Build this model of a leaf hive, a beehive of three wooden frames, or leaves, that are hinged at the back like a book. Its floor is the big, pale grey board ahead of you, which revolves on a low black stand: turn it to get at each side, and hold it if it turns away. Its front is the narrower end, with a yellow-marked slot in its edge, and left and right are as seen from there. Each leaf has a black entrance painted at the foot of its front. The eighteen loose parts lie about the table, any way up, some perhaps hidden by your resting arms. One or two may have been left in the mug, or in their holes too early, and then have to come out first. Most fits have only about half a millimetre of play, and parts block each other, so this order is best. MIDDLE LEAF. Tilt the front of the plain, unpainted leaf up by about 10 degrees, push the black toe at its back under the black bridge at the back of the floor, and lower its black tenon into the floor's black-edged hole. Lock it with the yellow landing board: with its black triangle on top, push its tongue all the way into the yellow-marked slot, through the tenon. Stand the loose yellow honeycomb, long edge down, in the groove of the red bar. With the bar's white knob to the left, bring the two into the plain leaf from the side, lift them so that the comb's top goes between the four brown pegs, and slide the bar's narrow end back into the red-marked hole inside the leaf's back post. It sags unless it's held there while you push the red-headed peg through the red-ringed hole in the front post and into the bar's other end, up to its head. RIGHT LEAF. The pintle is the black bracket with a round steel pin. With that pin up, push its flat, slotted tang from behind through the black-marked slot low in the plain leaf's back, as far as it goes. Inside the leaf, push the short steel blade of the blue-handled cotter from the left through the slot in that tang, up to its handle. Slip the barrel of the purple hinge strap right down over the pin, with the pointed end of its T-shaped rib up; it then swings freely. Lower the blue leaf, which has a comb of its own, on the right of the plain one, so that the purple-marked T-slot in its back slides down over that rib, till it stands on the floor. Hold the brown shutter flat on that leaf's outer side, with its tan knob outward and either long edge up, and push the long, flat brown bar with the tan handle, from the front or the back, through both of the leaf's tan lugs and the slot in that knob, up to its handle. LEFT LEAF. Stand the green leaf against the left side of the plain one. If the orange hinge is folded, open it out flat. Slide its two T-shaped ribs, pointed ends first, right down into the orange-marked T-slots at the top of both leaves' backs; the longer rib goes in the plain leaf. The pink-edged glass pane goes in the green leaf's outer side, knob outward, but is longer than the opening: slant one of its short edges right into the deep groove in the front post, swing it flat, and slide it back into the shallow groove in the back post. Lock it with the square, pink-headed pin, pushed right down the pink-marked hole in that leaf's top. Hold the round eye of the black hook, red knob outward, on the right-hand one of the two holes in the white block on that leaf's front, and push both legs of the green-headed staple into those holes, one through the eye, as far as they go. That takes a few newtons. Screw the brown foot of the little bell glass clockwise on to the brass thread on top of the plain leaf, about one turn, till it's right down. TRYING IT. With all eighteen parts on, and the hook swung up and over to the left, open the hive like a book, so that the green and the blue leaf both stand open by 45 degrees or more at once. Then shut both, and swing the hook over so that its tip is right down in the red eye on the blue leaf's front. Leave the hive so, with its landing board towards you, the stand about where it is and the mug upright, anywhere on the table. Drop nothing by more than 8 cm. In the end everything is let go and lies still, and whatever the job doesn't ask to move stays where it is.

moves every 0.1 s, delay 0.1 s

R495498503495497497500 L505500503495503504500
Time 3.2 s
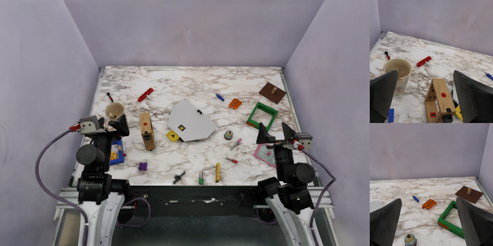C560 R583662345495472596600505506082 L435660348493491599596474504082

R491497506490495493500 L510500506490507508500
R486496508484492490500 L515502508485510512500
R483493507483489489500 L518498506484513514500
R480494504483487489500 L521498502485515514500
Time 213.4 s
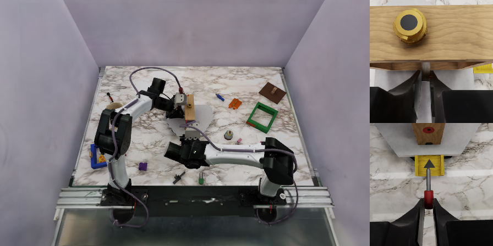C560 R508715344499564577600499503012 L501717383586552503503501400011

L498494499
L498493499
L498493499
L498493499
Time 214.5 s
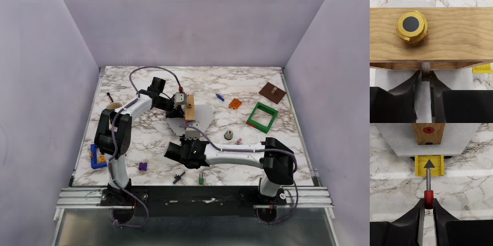C560 R508715344499564577600499503013 L501716383585552502503500400011

L500495499
L500495499
L500495499
L501495499
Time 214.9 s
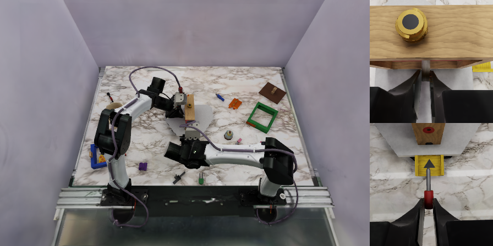C560 R508715344499564577600499503013 L501716383585552502503500400011

L501496499
L501497499
hold
hold
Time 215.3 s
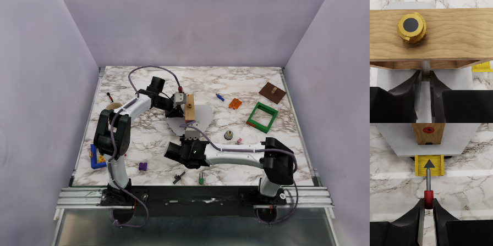C560 R508715344499564577600499503013 L501715383586552503502501400011

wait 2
L500500501
L500500502
L500500503
L500500505
L500500506
L499501507
L500502509
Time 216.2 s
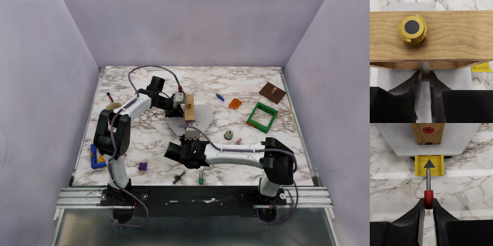C560 R508715344499564577600499503013 L500714383586552503503501400011

L501502510
L500500500
L500500500500500500490
hold
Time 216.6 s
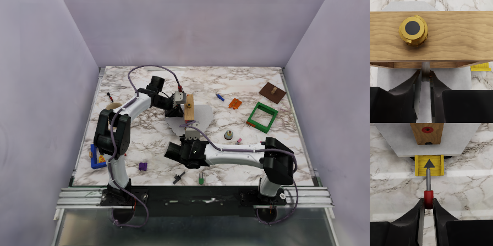C560 R508715344499564577600499503013 L500714383585552502502500400011

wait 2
L500501501500500499490
L500501502
L501502502500500498490
L501502502
L501502503500500497490
L501503503
L501503504
L501503505
L501504506
L501504506
L501504507
L501505507
L501504507
L501504507
L501504507
L501504507
L501504507
L501504506
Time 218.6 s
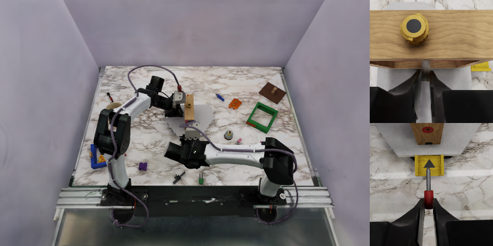C560 R508715344499564577600499503013 L500714384587550502502500400011

L501503504
L500503503
L499503503
L499502502
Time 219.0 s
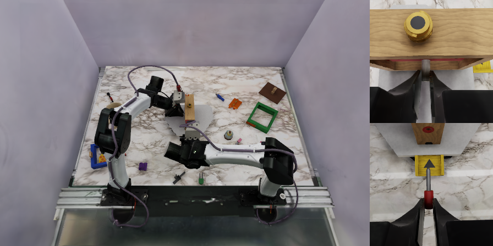C560 R508715344499564577600499503013 L500714384588548501501500400011

L499502502
L499502502
L499502502
L499502501
L499502501
L499502501
L499502501
L499502501
L499502501
L499502501
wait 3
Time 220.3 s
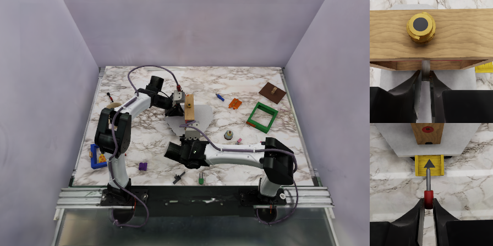C560 R508715344499564577600499503013 L500715385587549502502501400011

L500501498
L500501498
L499501500
L499501501
L499501502
L499501502
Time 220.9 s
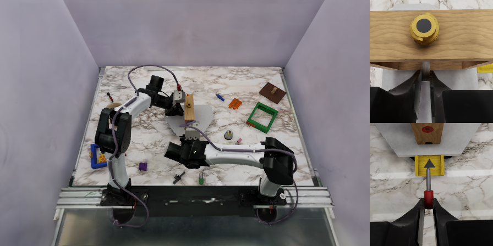C560 R508715344499564577600499503013 L500715386587549503502501400011

hold
hold
hold
hold
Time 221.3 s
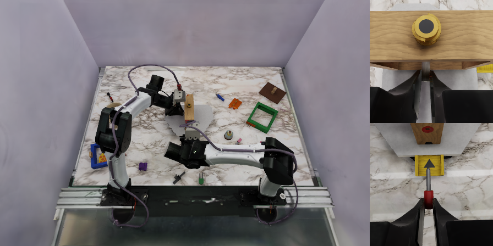C560 R508715344499564577600499503013 L500714386587549502502500400011

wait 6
R500499508
R501498516499500501490
R500498515
R500498518
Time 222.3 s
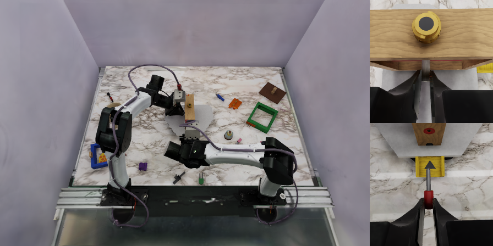C560 R508715346499564577600499502013 L501715386587549502502500400011

R498498516
R497498514
R497498513
R496498513
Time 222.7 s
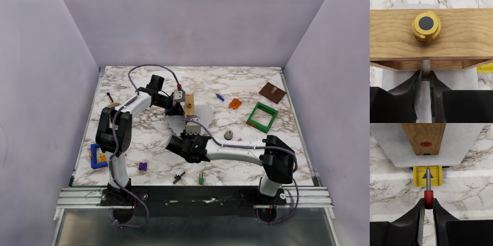C560 R509715350499564577600499502013 L501715386587549502502500400011

R495498511
R495498512
R495499512
R495500512
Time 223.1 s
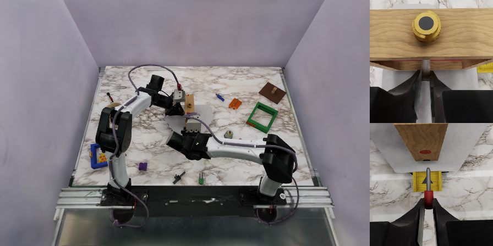C560 R509715352499564577600499502013 L501715386587549502502500400011

R495501509
R494501507
R494500504
R495500504
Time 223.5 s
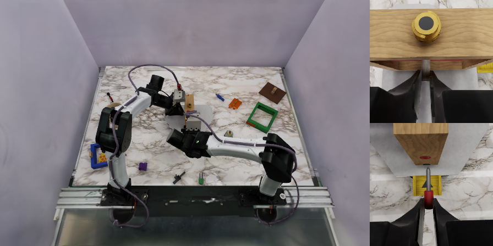C560 R509715354499564577600499503013 L501715386587549502502500400011

R495500504
R495500504
R496500504
R498500502
hold
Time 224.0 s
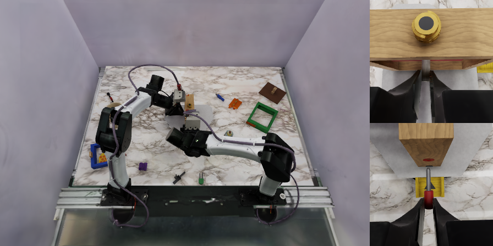C560 R508715355498565576600500503013 L501715386587549502502500400011

hold
hold
R500500500498500500490
R500500501496500500490
R501500501495500500490
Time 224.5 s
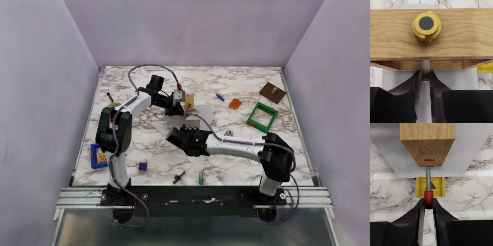C560 R507714355497565576600501503013 L501715386587549502502500400011

R504503499494500499490
R506505497493499497490
R506506496492499497490
R505505497492499497490
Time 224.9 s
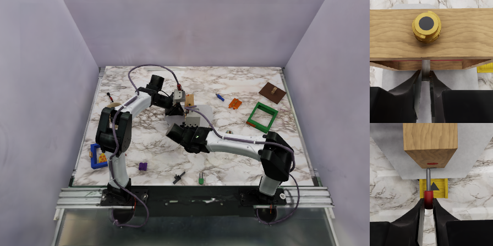C560 R506714356496569573600503503013 L500715386587549502502500400011

R506505497492499496490
R506505499494499496490
R506505501496499496490
R507505500497500496490
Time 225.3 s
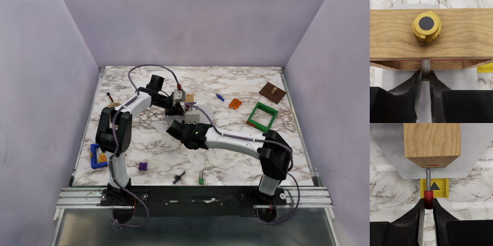C560 R506714357496572569600503503013 L500715386587549502502500400011

R506504499498500497490
R505503497498500497490
R505503497498499497490
R505503497498500497490
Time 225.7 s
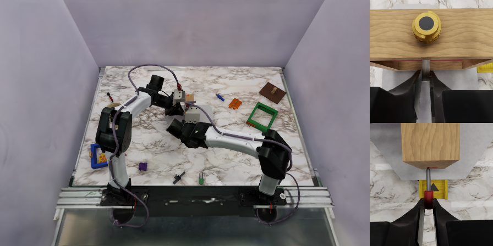C560 R506714357496572569600502503013 L500715386587549502502500400011

R505503497
R505502497
R504502498
R502501499
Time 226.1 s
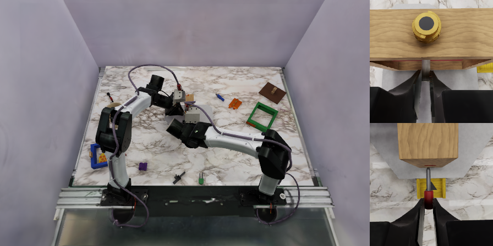C560 R507715357498574568600500503013 L500715386587549502502500400011

hold
hold
hold
hold
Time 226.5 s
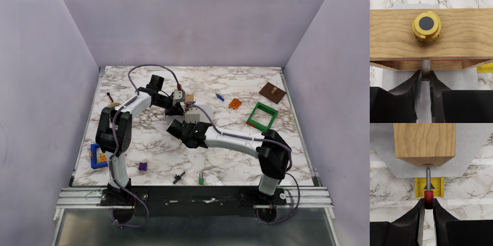C560 R508715357499574567600499503013 L500715386587549502502500400011

R499500502
R499500503
R499500504
R500500505
R499499505
R498499505
R498499506
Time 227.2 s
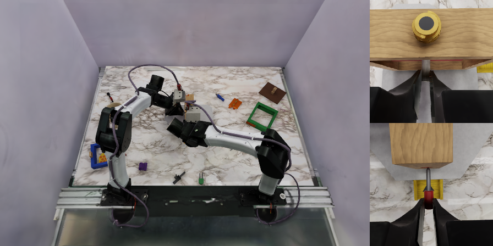C560 R508715358499574567600499502013 L500715386587549502502500400011

R498499507
R499499509
R499499512
R499500513
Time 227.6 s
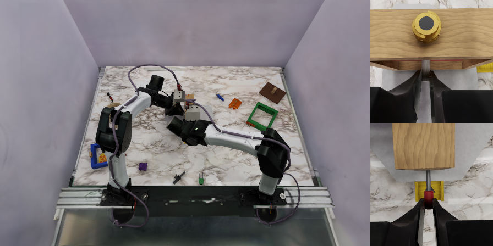C560 R508715359498574567600500503013 L500715386587549502502500400011

R499501513
R499501512
R499500511
R499500511
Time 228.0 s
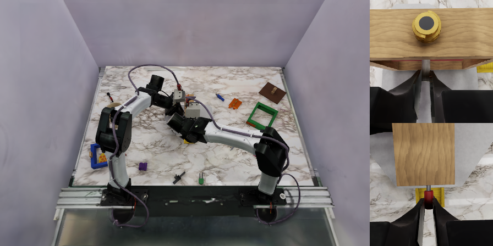C560 R508715362499574567600500502013 L500715386587549502502500400011

R499500511
R499500512
R499500512
R499500512
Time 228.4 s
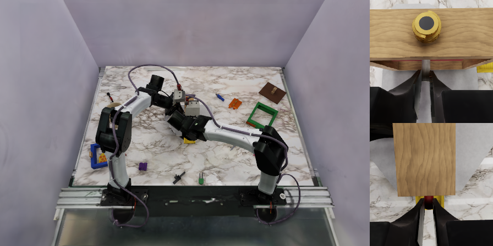C560 R508715364498575566600499503013 L500715386587549502502500400011

R500500500500500500490
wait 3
R500500500500500501490
R500500500500500503490
R500500500500500504490
R500500500500500505490
R500500500500500507490
R500500500500500508490
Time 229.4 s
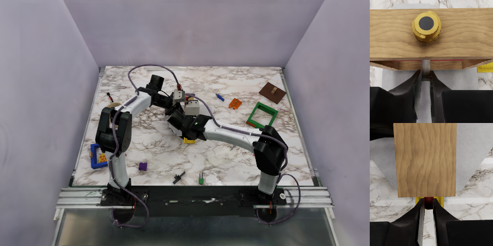C560 R508715364498575566600500504013 L500715386587549502502500400011

R500500500500500508490
R500500500500500508490
R500500500500500508490
R500500501500500509490
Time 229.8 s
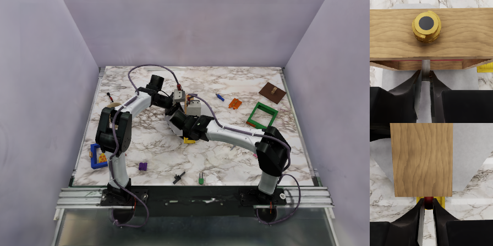C560 R508715364494575566600504504013 L500715386587549502502500400011

R500500501500500509490
R500500501500500509490
R500500501500500509490
R500500502500500509490
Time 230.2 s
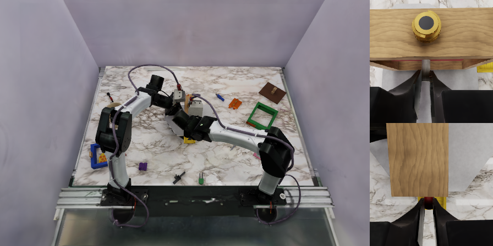C560 R508715364491575566599509504012 L500715386587549502502500400011

R500500502500500509490
R500500503500500508490
R500500504500500507490
R500500506500500506490
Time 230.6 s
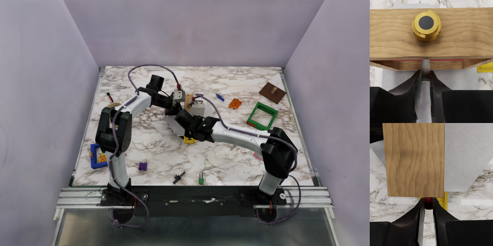C560 R508715364487575565599514504012 L500715386587549502502500400011

R500500507501500505490
R500500508501501504490
R500500500500500500490
hold
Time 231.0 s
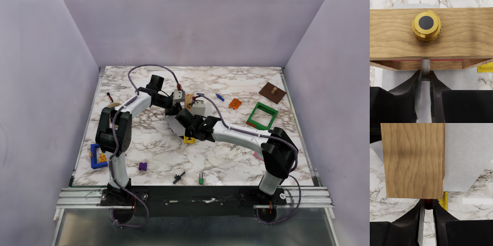C560 R508715364486575564599515504012 L500715386587549502502500400011

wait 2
L501500499
R500500500502500500490
L501501499
R500500500504500500490 L502501499
R501501500505500500490 L502500499
R501501501506501500490
R501500501506501501490 L502500499
R502500500505501501490 L502500499
R502500500504500501490
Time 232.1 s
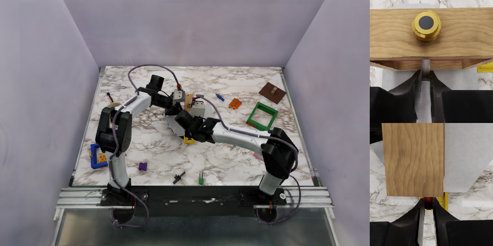C560 R508716364487573567599514504012 L500715386587549502502500400011

R502500500504500501490
R502500500503500500490
hold
hold
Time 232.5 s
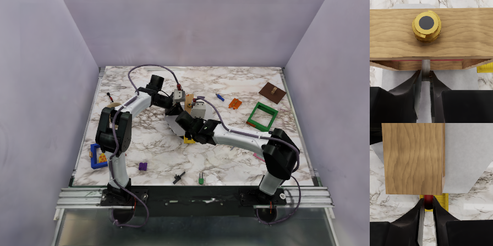C560 R508716364486571569599515504012 L500715386587549502502500400011

hold
hold
hold
hold
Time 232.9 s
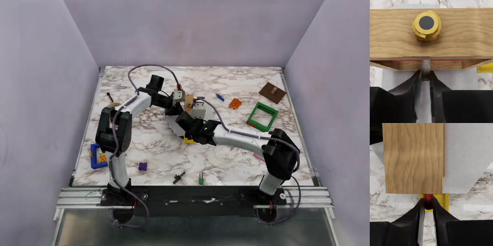C560 R508716364486571569599515505012 L500715386587549502502500400011

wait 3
L501499500
L501499500500500500514
L501499500500500500506
L501499500500500500505
L503497497
L503496497
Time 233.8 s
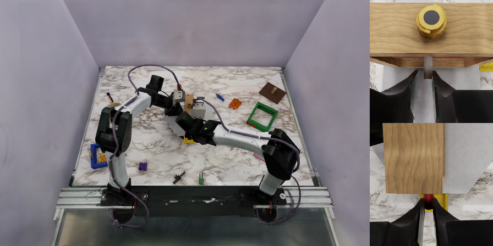C560 R508716364486571569599515505012 L500716387586551504504500400018

L503496497
L503496498
L503496498
L503496498
L503496498
L503496498
L503496498
L502497498
L502497499
L502497499
L501497499
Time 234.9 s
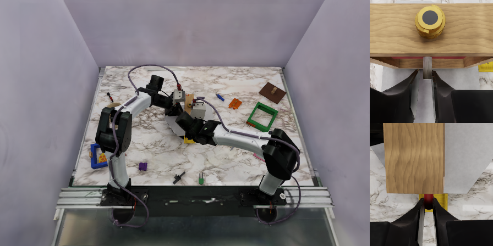C560 R508716364486571569599514505012 L500715386587550503504500400017

L501498500
hold
hold
R500500501 L498497500501500500507
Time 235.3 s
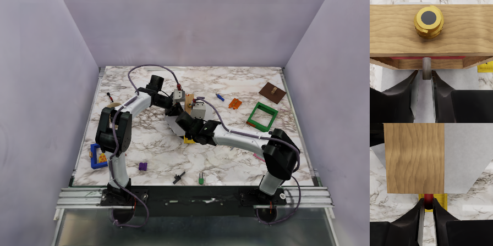C560 R508716364487571569599514505012 L500715386587549503503500400017

R499500502 L495496500501500500507
R499500502 L494496500500500500505
R499500502 L492494500
R498500503 L490492500
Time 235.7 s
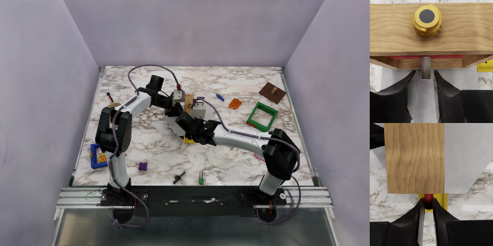C560 R508716364487571569599514505012 L500715386587549502503499400023

R498499503 L491492501
R498499504 L491491500
R498499505 L491491500
R498499506 L492490500
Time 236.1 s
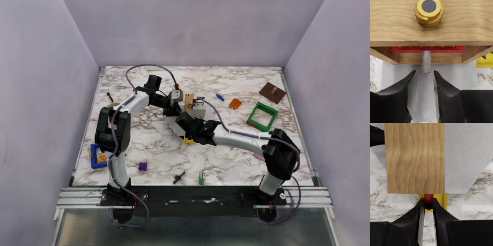C560 R508716364487571569599514505012 L497715386587550502503499400023

R498499506 L492489500
R498499507 L491489499
R498499508 L492489499
R498499509 L491487500
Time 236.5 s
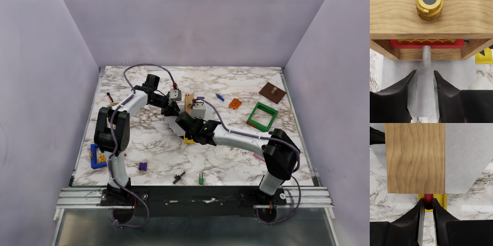C560 R508716364487571569599514505012 L495714386587550501503498400023

R498499510 L491486500
R498499510 L492485500
R497499510 L491486499
R497499510 L491485499
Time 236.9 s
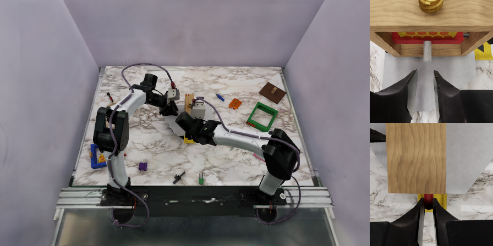C560 R508716364487571569599513506012 L493714386587550501503498400023

R497499510 L492485499
R497499509 L494486499
R497499508 L496487498
R497499506 L498488498
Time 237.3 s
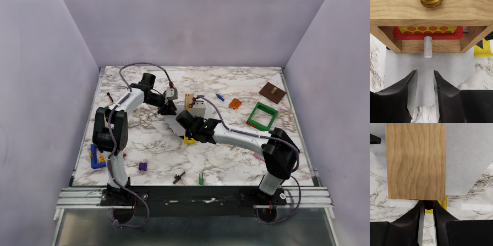C560 R508715366486572568599514505012 L492713386587550501503498400023

R497499503 L498488499
R498499502 L498488499
R498499502 L498488499
R498499502 L498488499
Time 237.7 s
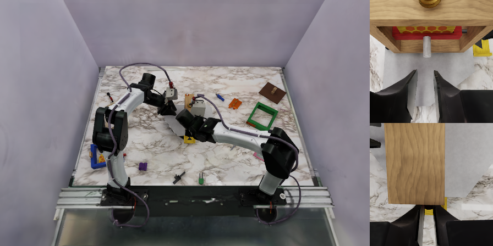C560 R508715366486572568599514505012 L491712386587550501503498400023

R498499502 L499490500
R498499502 L499494500
R498499502
R498499502 L500503500
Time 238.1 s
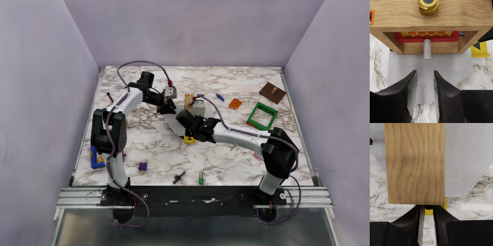C560 R508715366486572568599514505012 L491709386587549502503500400023

R498499502 L500503500
R498499502 L500503500
R498499502 L500503500
R498499502 L500503500
R498499502 L500503500
R498499502 L500503500
R498499502 L500503500
R498499502 L500503500
R498499502 L500503500
R498499502 L500503500
R498499502 L500502500
R498499502 L500503500
R498499502 L500502500
R498499502 L500502500
R498499502501501501518 L500502500
R498499502501501501517 L500502500
R498499502501501501516 L500502500
R496501496 L500502500
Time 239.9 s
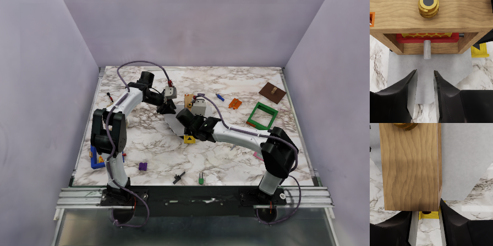C560 R509715368489570570599513503028 L491709386587549502503500400023

R494501492499497502500 L500502500
R494501493499497502500 L500502500
R495501494 L500502500
R496498491 L499501516500496502500
R498495487 L497500531500491504500
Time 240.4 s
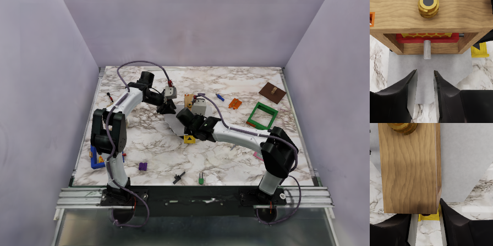C560 R508715368488570571599514503029 L491709386587549502503500400023

R501493484 L496499545500487505500
R505488480497499500500 L496501553501483506500
R509482476497499499500 L495505555501481506500
R512480474497500499500 L496509554501480506500
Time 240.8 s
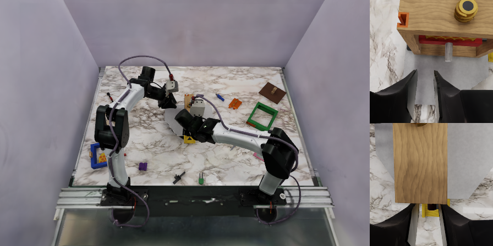C560 R507713365486570570599514506029 L492710398585551511513500401023

R516475477496495498500 L499516553501479505500
R520473481495492497500 L503520552502479503500
R521474485494489497500 L505519547503481502500
R528474490493487496500 L507517545504482501476
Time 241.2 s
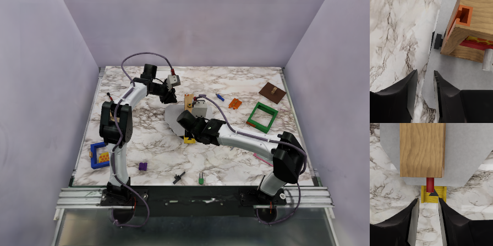C560 R510707360483571568598514510029 L491717410581554524529498404023

R536474496493486496500 L510514542505483500476
R536477498494487496500 L512508537505486500486
R539478498494488496500 L512506528506489500500
R539481496495488496500 L509505521506492500500
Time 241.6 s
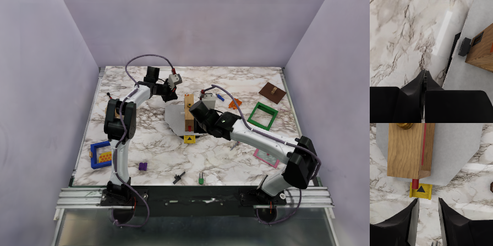C560 R520699363479573565598513517029 L493725418577555532540497409000

R541484497494488496500 L507506516506493500500
R544485497495490497500 L505511510504495500500
R545487496496491497500 L504520504502496501500
R543489494496491498500 L503525500501497502500
